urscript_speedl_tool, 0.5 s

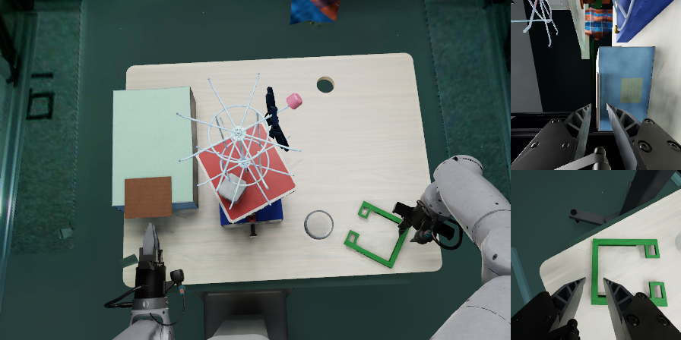R 371 1116 100, -17 93 -34, -89 1 46, 27. L -246 1051 113, -6 1 100, 0 100 -1, 24. Camera 1163, 0 97 23, 100 0 0

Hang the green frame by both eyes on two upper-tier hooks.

speedl(in_tool([-0.014, 0.001, 0.022, -0.01, 0.00, 0.00]), a=5) # right
rq_move(165) # right
speedl(in_tool([0.003, 0.000, 0.027, 0.00, 0.00, 0.00]), a=5) # left
rq_move(178) # left
